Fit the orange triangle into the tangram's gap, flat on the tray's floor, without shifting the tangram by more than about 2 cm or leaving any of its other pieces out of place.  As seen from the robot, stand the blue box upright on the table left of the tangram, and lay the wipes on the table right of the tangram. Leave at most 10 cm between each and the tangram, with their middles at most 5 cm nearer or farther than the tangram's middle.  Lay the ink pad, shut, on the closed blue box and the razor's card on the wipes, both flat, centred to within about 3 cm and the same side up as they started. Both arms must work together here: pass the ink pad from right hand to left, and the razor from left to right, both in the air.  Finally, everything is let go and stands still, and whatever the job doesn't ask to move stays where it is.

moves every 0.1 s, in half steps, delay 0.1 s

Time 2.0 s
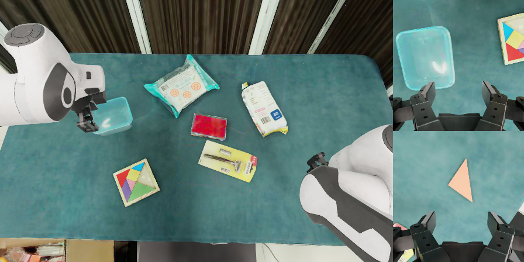C566 R582684290500600500543500410068e563544205 L421673339500600501525501403061e431551236

R518546515500488500500 L487528542497492499500
R515534512500490500500 L490520533
R509520508 L496512518
R508516506501496502500 L496510514500498500500
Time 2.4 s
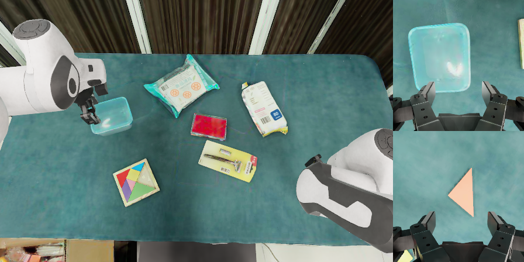C566 R585692292501600500549500413068e563546215 L418678346500600500528500404061e430555244

R506516504501494502500 L496510514
R508520506500494500500 L496514518500496500500
R508518506 L497514516
R506514506500498500500 L498510513
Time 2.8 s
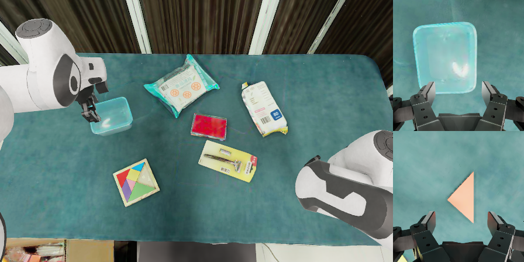C566 R586695293500600500552500415068e563547220 L418680348500600500530500405061e430556247

R506514504500496500500 L498508513500498500500
R508516504 L496510514
R506514504500496500500 L497510511500498500500
R503506503 L498504507
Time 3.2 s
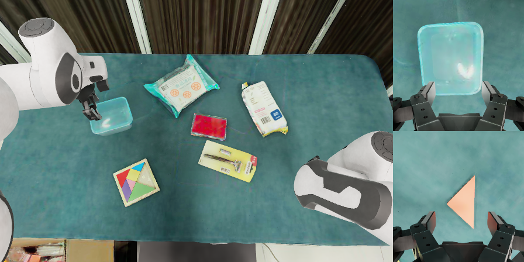C566 R587698294500600500554500416068e564548223 L417682350499600500531500405061e430558249

hold
hold
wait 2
R500520500
R500536500
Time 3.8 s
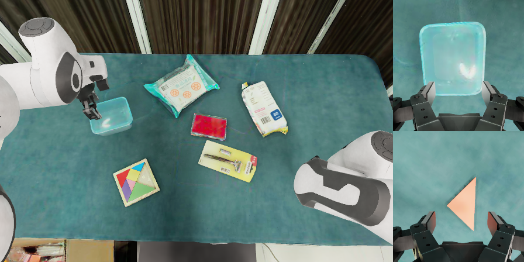C566 R587699294500600500555500416068e564549225 L417682351500600500531500405061e430558250

R501536502
R501528504
R501518504
R503524501
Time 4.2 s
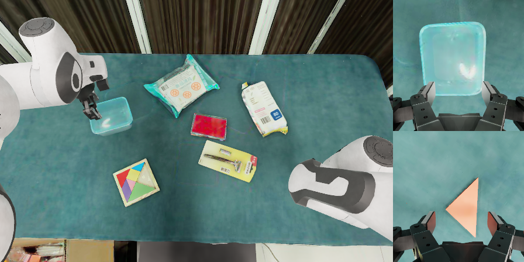C566 R587705294500600500555500416068e564552230 L417682351500600500532500405061e430558250

R501522502
R501516502
R501514502
R503516501
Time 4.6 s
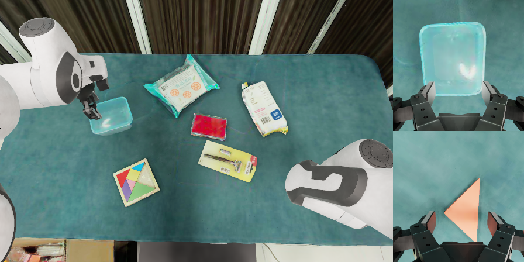C566 R587708294500600500555500416068e564553234 L417682351500600500531500405061e430558250

R501518502
R501512502
R501504502500502500460
R501500502500502500460
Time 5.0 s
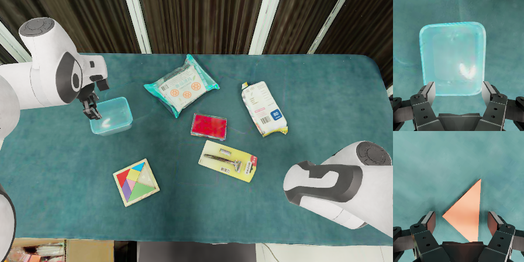C566 R587711294500600500554500416059e564555236 L417682351500600500531500405061e430558250

R501500502500500500460
R500500500500500500460
R500502500500500500460
R500502500498500501460
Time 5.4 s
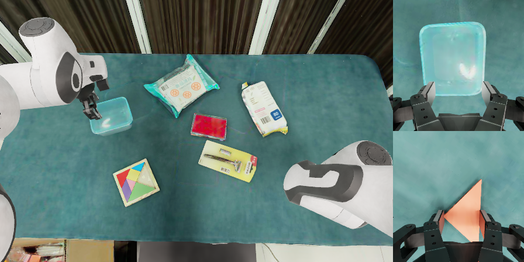C566 R587710294500600500554500416045e564555236 L417682351500600500531500405061e430558250

R500502500500500500460
R503502501500500500460
hold
hold
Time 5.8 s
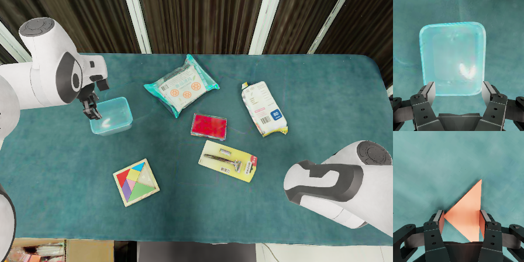C566 R587710294500600500554500416045e564555236 L417682351500600500531500405061e430559250

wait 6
L525510511
L552520523
L567528531500498500500
L561526531
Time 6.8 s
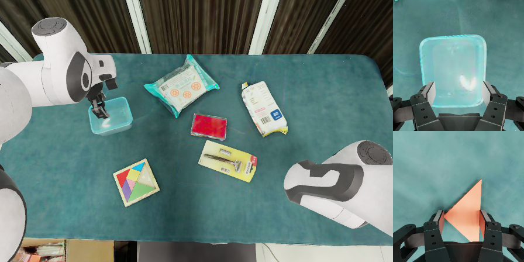C566 R587711294500600500554500416045e565555236 L427686355500600499532500405061e433561254

L551522527
L556520528502498499500
L559524527
L555526526
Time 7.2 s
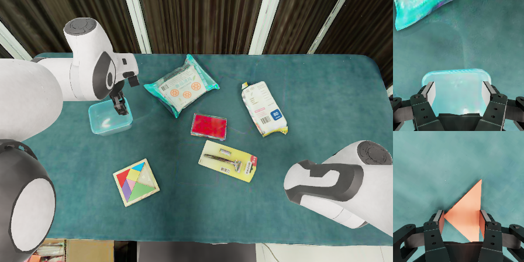C566 R587711294500600500554500416045e565555236 L438690360500600500532500405061e436566259

L536538520
L521550514500498500500
L504558505
L499556503
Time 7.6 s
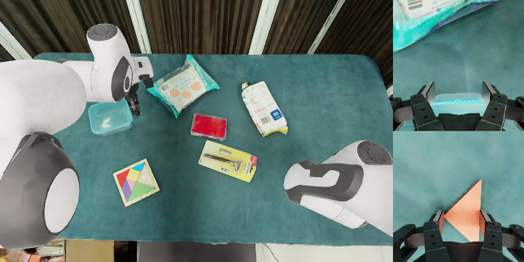C566 R587711294500600500554500416045e564554235 L443700363500600500533500406061e438571264

R481478500500494500490 L480530498500494500500
R463454502500488500490 L463510497500490500500
R468456500500492500490 L470496499502494499500
R463472497498490501490 L473498501500484500500
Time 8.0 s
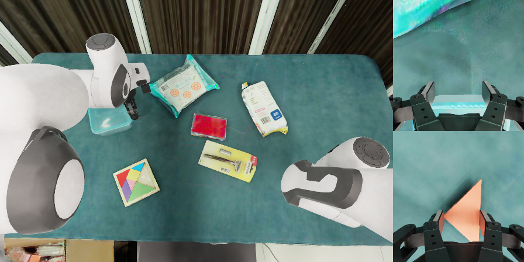C566 R581704295499600501559501419045e562552231 L437704362500600500537500407061e437574267

R454488496497484499490 L470500506500472500500
R429480502500480500490 L452498507500468500500
R427474501500480500490 L451500506500468500500
R439478499500480500490 L456500500500468500500
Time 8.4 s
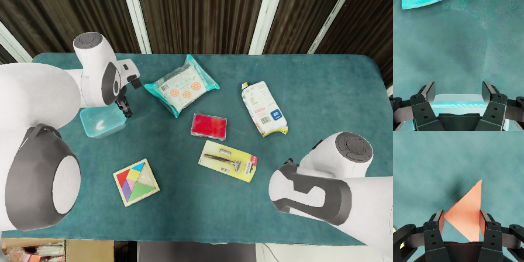C566 R568701295500600500571500430045e559549226 L428704363500600500560500420061e435574267

R437482502499480498490 L457500497500468500500
R433484501500480500490 L455500492500468500500
R432486499500480500490 L454502488500468500500
R435490500500480500490 L456500483500468500500
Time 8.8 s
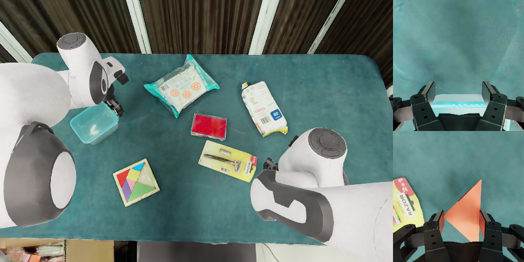C566 R556698296500600500580501441045e556548224 L420705362500600499576500435061e434574267

R435496500497480499490 L457498478500468500500
R434496503497480499490 L457498472500468500500
R434498505500480500490 L458498469502468499500
R434498503500480500490 L460498463502468499500
